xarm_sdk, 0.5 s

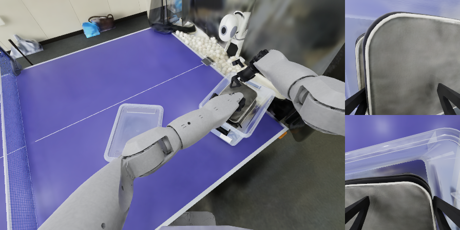R 822 -327 180, 18 26 -95, 59 -80 -11, 90. L 648 -242 151, 43 -18 -89, 69 -56 45, 90. Base. Head 0 56. Camera 159 59 848, 55 0 -84, 0 -100 0
right.set_servo_cartesian([821.8, -327.0, 180.3, -173.5, -17.2, 34.6])
right.set_gripper_position(850)
left.set_servo_cartesian([648.3, -242.1, 150.5, 153.1, -6.8, 54.4])
left.set_gripper_position(850)
base.move(0.0, 0.0, 0.0)
head.move(0.0, 56.5)

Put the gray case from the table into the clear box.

right.set_servo_cartesian([835.1, -297.3, 198.7, -172.2, -16.4, 35.9])
right.set_gripper_position(844)
left.set_servo_cartesian([640.1, -247.7, 178.7, 152.1, -6.3, 54.1])
left.set_gripper_position(845)
base.move(0.0, 0.0, 0.1)
